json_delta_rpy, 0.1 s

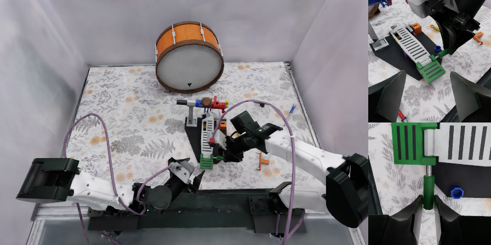R 176 -125 63, 1 57 -82, 99 -9 -6, 15. L 113 0 149, 76 -64 -8, -65 -76 0, 66. Camera -126 23 853, 51 2 -86, 0 -100 -2

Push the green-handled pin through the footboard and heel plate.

{"right": {"position": {"x": 0.6, "y": 2.4, "z": -0.4}, "rotation": {"roll": -0.2, "pitch": -1.1, "yaw": -0.1}, "grip": 0.14}, "left": {"grip": 0.74}}
